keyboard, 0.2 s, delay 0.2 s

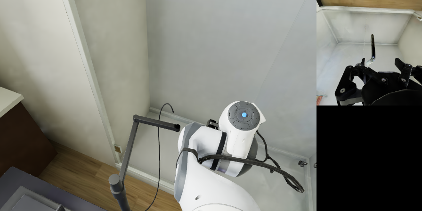R 261 639 450, 20 86 48, -93 1 38, 89. Camera 1003, 0 74 68, 100 0 0

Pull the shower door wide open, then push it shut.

> w1
